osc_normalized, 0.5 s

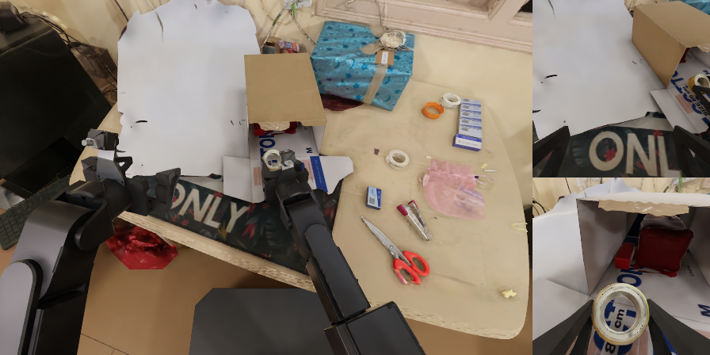R 545 7 62, 92 32 -21, 32 -95 -1, 50. L 455 242 172, 84 -22 -50, -25 -97 0, 99. Base. Camera 218 27 552, 49 0 -87, 0 -100 0

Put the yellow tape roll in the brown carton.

[-0.001, -0.034, -0.024, -0.024, 0.006, 0.001, 0.85, 0.000, 0.000, 0.000, 0.000, 0.000, 0.000, -0.98, 0.000, 0.000, 0.000]
